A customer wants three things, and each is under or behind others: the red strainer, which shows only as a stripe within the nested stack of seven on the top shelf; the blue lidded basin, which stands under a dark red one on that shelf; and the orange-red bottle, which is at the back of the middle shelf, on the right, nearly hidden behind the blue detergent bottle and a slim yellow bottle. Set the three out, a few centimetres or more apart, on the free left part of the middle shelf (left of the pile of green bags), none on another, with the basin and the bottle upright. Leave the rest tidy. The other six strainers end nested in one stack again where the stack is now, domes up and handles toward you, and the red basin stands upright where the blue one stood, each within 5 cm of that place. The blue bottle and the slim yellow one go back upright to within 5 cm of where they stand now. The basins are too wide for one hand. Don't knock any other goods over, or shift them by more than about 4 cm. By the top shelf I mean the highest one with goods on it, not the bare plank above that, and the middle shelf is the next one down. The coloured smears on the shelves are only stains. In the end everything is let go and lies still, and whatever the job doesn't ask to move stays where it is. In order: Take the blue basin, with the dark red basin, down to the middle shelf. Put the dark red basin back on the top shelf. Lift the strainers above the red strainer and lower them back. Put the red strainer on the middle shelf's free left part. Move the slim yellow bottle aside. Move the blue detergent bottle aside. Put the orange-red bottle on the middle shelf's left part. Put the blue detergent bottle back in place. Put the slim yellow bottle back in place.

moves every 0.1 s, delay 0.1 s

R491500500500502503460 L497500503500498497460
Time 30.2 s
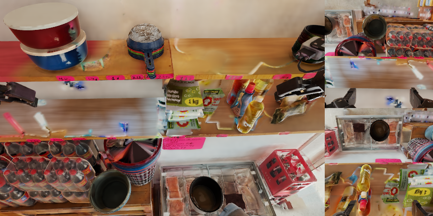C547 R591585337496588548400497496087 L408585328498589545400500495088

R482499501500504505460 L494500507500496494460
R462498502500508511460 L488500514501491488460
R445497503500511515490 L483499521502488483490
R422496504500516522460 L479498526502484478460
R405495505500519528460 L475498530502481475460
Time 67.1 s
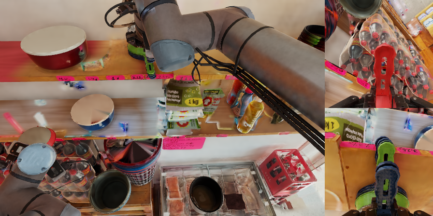C547 R489579390490576564401500483024 L381667339453577543433500426024

R500525500 L452531597501506501490
R500518500500500500525 L452528602501506501490
R500512500500500500525 L452525604500506501490
R500507500500500500525 L455522599500505500490
R500504501500500500525 L458520594500505500490
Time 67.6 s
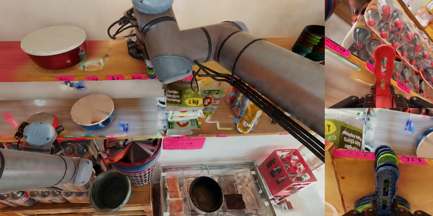C547 R489584390490576564401500483032 L367675369455577546429500430024

R500502501500500500525 L466520577500504500490
R500502501500500500510 L472520562500503500490
L481522541
L488524526
L493519514500501500527
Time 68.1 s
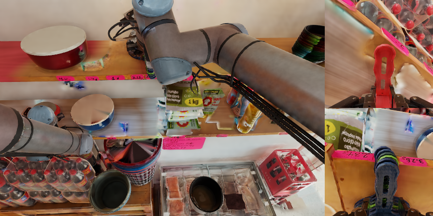C547 R488584390490576564401500483050 L359682386456577547427500432024

L496514507500501500527
L498508504500500500527
L499504502500500500527
L499502501500500500519
hold
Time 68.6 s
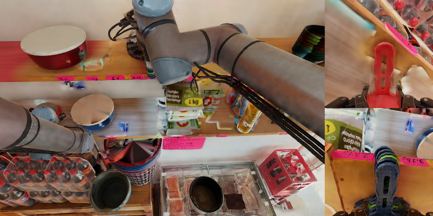C547 R489584390490576564401500483050 L359684387456577547426500432051

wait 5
R500492494 L505492495
R500484488 L509484490
R500471478 L515472481500500500537
R501459469 L519462474500500500537
R507458465 L520455464500500500537
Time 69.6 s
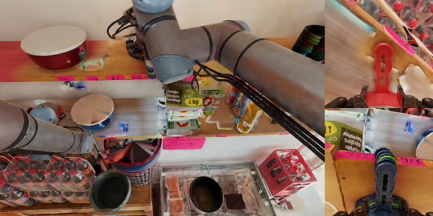C547 R489579386490577564401500483050 L361679384456577547426500432058

R513460463501501500500 L520450457500500500537
R528471463503503501500 L518447450500500500523
R541482463505504501500 L517445446500500500507
R561495460508506501500 L515445444
R578503458510507501500 L514446443
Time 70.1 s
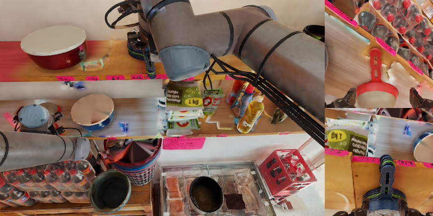C547 R496571376490575566401500486050 L366665371457577547426500432088

R591511456512507501500 L512454451
R600517456513507501500 L510462458
R605527460515506501508 L506474471
R608534464516506501508 L504484482
R608544473517504501508 L502492490
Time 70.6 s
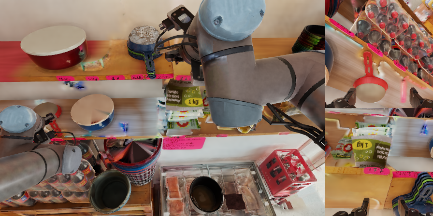C547 R529576363495564577400500493051 L369652359457577547426500432088

R608552480518503500508 L501496495
R607559486519502500505 L501498497
R606563490519501500500 L501499498
R605565492520501500500
R605566493520500500500
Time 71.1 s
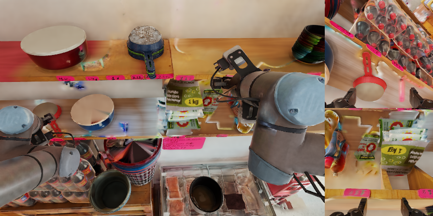C547 R558592361496550587400499495057 L370652358457577547426500432088

R604566494521500500500
R604566494521500499500
R595564501521500500500
R572550501517501499500
R564547506518501500500
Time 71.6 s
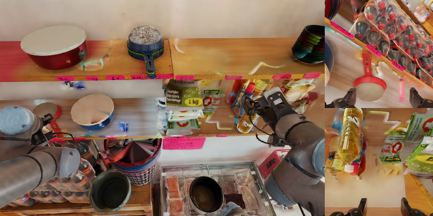C547 R591612362496529596400500495057 L370652357456577547426500432088

R545537505514500500500
R541539513515500500500
R538542520517500500500
R532538522516500500500
R525535522515500500500
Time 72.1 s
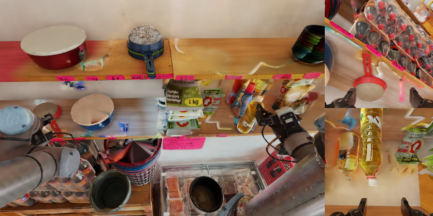C547 R603622366496514599400500496057 L370652357456577547426500432088

R515526515511500500500
R508517509507500501500
R503510505504500501500
R501505502
R500502501
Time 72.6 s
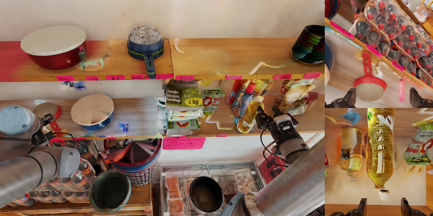C547 R607629370496505600400500496057 L370652358457577547426500432088

hold
hold
hold
hold
hold
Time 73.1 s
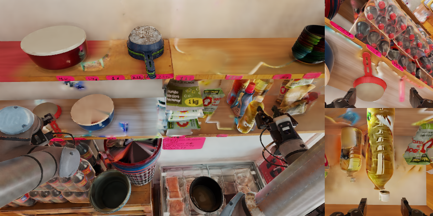C547 R607629370496505600400500496057 L370652358457577547426500432088

R499500509500500499494
R498501518500500499494
R497501531500500499494
R496501541
R496502543500500500460
R496501541500500500460
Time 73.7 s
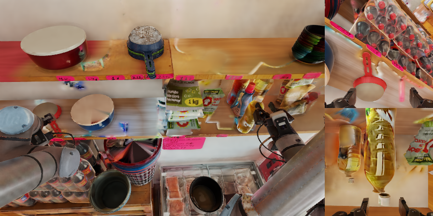C547 R606629379496505600400501496051 L370652358457577547426500432088

R497501530500500500460
R498501519500500500460
R499501511500500500460
R500501505500500500471
R500497503499500501476
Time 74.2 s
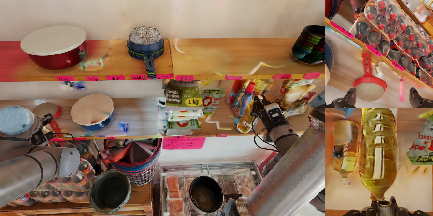C547 R605629385496504600400501496024 L370652358457577547426500432088

R501493501499500501476
R501489501499500501476
R500486500
R500487499
R500490499
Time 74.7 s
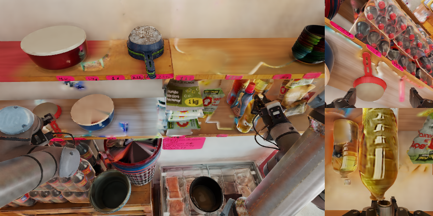C547 R606627385496506600400500496024 L370652358457577547426500432088

R500494499
R500496499
R500497499
R500498499
R500498499
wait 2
R491499501
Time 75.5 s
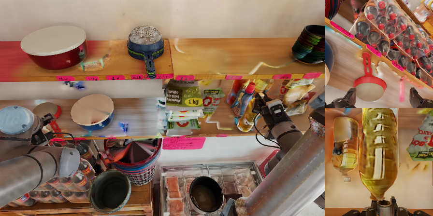C547 R605625385496505600400500496024 L370652358457577547426500432088

R483500503
R469500507
R458500510
R450500514
R445500517
R443501520
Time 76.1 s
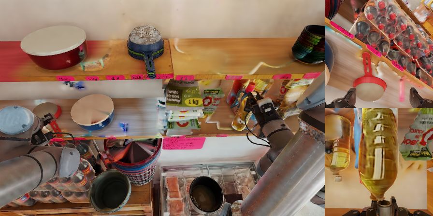C547 R593625388496505600400500496024 L370652358457577547426500432088

R443500522
R451504521
R459508518
R472512513
R482515509
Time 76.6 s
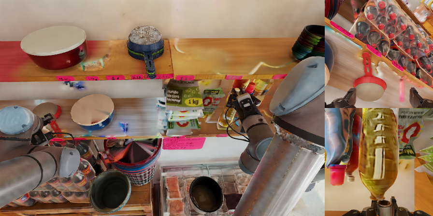C547 R580626393496505600400500496024 L370652358457577547426500432088

R490513505500500500531
R494510503500500500531
R497507502500500500531
R498504501500500500531
R499503501500500500530
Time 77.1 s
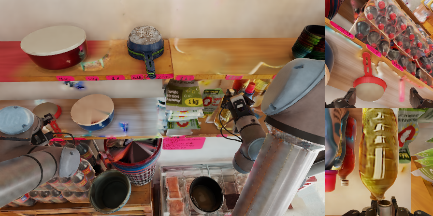C547 R577628394496505600400501496040 L370652358457577547426500432088

R499504501499500500515
R500503501
R500502501
hold
hold
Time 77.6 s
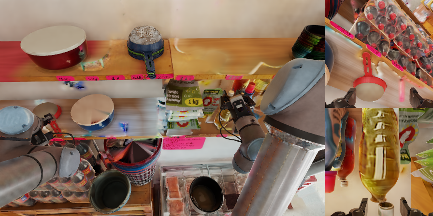C547 R577629394496505600400500496055 L370652358457577547426500432088

hold
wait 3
R500499490
R500499480
R504500468500500500513
R507501460500500500513
